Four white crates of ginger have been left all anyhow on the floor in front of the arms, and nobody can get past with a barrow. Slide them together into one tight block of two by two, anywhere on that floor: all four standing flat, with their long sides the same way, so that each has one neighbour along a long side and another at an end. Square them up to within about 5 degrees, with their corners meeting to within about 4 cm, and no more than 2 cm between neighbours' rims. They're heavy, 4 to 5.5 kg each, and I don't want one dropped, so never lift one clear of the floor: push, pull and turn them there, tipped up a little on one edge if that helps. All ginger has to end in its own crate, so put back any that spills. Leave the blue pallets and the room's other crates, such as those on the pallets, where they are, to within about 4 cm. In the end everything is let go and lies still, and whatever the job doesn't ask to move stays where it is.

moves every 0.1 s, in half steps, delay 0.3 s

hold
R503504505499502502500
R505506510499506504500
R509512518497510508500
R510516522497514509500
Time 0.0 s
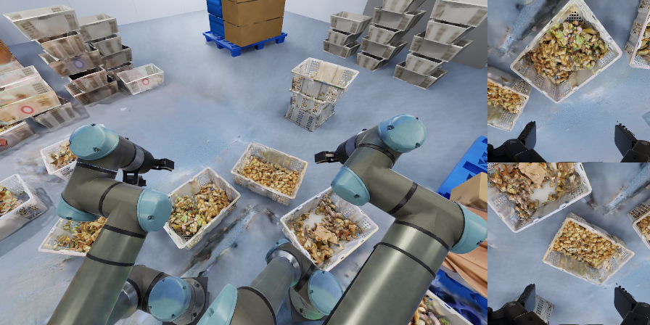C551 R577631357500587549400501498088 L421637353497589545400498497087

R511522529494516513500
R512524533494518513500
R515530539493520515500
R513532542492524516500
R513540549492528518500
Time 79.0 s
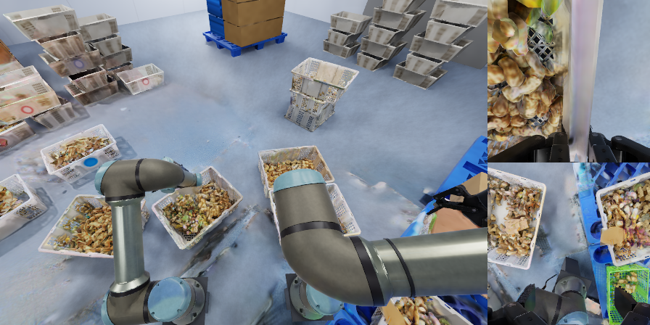C551 R632627293481598493537500407088 L412775430527593524431501573017

L516488516504504499490
L516490516504506499490
L516492514
L516492514
L516492514503504499490
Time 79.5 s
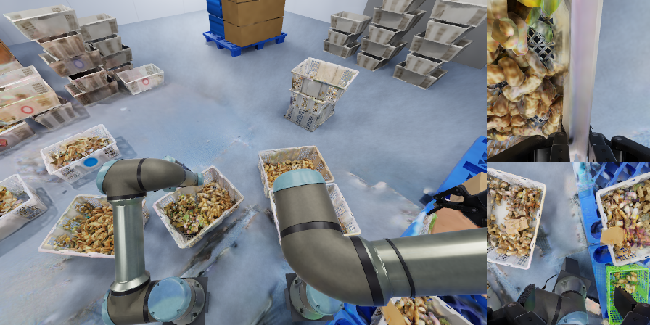C551 R632627293481598493537500407088 L415774431528593524433501575016

L516492514
L516492514503506499490
L517492512
L516492514502504501490
L517494512502504501490
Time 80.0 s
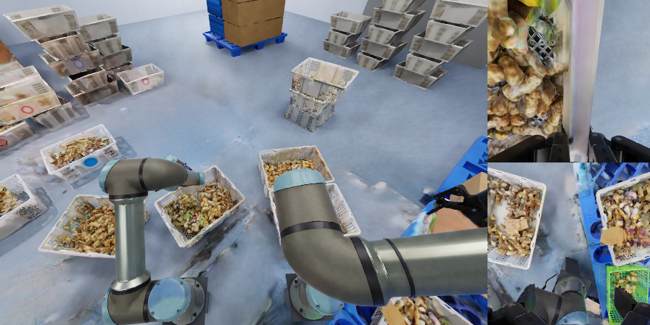C551 R632627293481598493537500407088 L417774432528593523435501576016

L515494513
L515494511503506499490
L517492512503506499490
L517492512503506499490
L516492514
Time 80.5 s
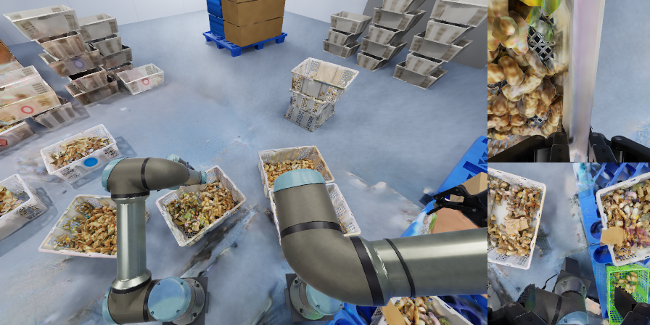C551 R632627293481598493537500407088 L420774433529593522437501578016

L516492514503504499490
L516492514
L516492514503504499490
L516492514504504499490
L517492512504504499490
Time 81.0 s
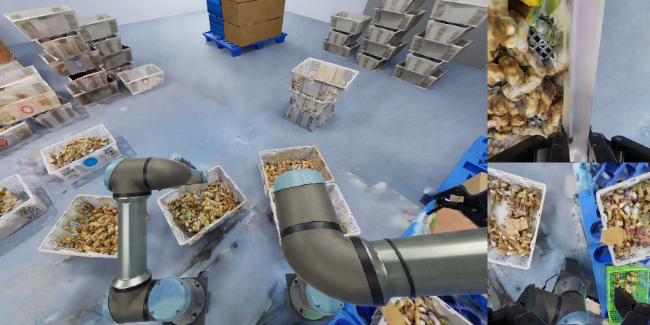C551 R632627293481598493537500407088 L423774434530593521440501580016

L517492512504504499490
L517492512503504499490
L517492512503506499490
L517492512
L517492512
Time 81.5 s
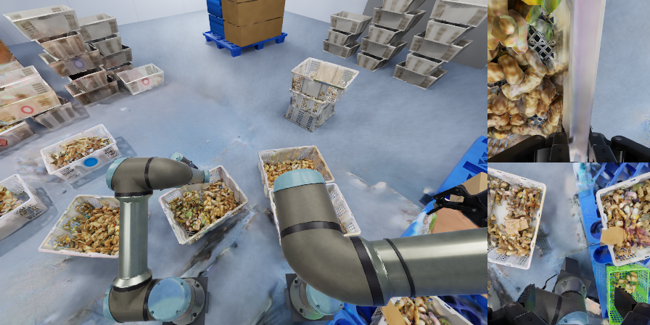C551 R632627293481598493537500407088 L426774436530593521442501581017

L516492514502504501490
L516492514
L516492514503506499490
L517492512
L517492512503506499490
